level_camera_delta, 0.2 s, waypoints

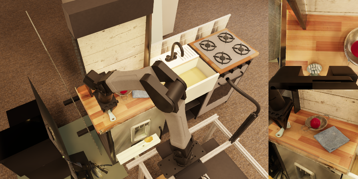R -114 838 517, -16 94 29, 85 -1 52, 15. Camera 860, 0 79 61, 100 0 0

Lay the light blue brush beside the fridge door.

R499501501501502501485
